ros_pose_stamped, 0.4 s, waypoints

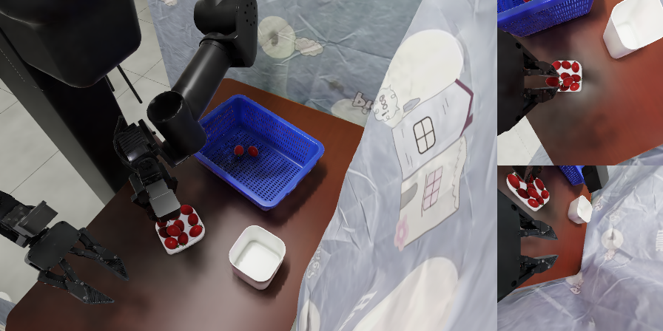R 160 -300 184, 78 0 -63, 10 -99 12, 40. L 100 -101 87, 2 -6 -100, -50 -86 4, 26. Camera 453 -306 803, -27 50 -82, 88 48 0
right_pose: {position: {x: 0.1596, y: -0.2996, z: 0.1837}, orientation: {x: 0.900, y: 0.071, z: 0.428, w: 0.033}}
right_gripper: {position: 0.0397}
left_pose: {position: {x: 0.0997, y: -0.1014, z: 0.0865}, orientation: {x: 0.965, y: -0.260, z: 0.018, w: 0.024}}
left_gripper: {position: 0.0259}

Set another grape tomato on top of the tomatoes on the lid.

right_pose: {position: {x: 0.1597, y: -0.2996, z: 0.1837}, orientation: {x: 0.901, y: 0.071, z: 0.427, w: 0.034}}
right_gripper: {position: 0.0394}
left_pose: {position: {x: 0.0968, y: -0.0990, z: 0.0445}, orientation: {x: 0.965, y: -0.260, z: 0.016, w: 0.020}}
left_gripper: {position: 0.0225}
